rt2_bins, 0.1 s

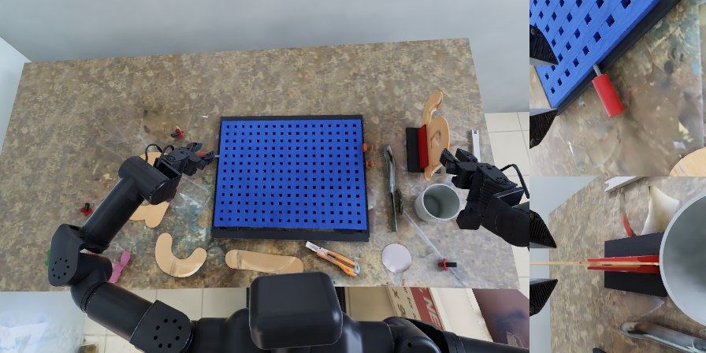R 474 -473 214, 71 -5 -70, 7 100 0, 30. L 546 295 112, 57 -20 -80, 51 85 15, 43. Camera 145 -14 1127, 28 9 -95, 1 -100 -9

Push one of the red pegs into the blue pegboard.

0 128 128 128 128 128 128 182 136 144 125 142 124 112 150
